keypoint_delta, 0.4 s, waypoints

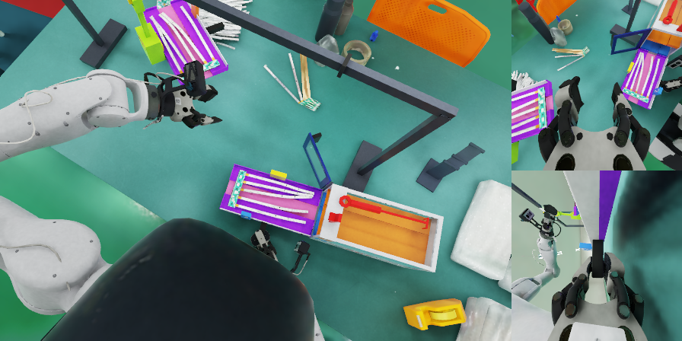R 9 925 29, -40 0 92, 0 100 0, 19. L -102 684 329, 82 54 19, 18 6 -98, 55. Camera 982, 0 97 24, 100 0 0

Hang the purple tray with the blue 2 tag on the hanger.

R500500500500519500500480500 L455500531507493512494492518
